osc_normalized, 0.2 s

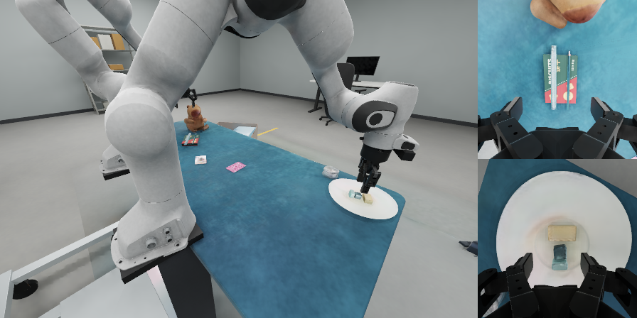R 594 -525 64, 2 -1 -100, -84 -54 -1, 60. L 322 358 210, 0 0 -100, 85 -53 0, 85. Camera -63 -669 450, 53 70 -49, 80 -60 0

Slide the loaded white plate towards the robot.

[0.210, -0.192, 0.041, -0.113, -0.095, 0.224, -0.41, 0.000, 0.000, 0.000, 0.000, 0.000, 0.000, -1.00]
